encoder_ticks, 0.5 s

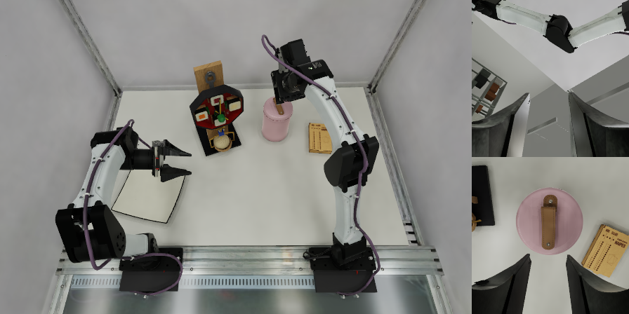R joints 19 123 132 -63 2 2, 480 -136 237, 57 16 -80, 28 -96 0, 37. L joints 6 78 64 -86 79 -35, 197 157 307, 7 -98 -17, 73 -7 68, 44. Camera -160 2 970, 49 3 -87, 0 -100 -3
2268,3443,3548,1329,2067,2075,37,2117,2937,2779,1070,2950,1652,44

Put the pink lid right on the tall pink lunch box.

2269,3436,3555,1338,2069,2074,38,2117,2937,2779,1070,2950,1652,44
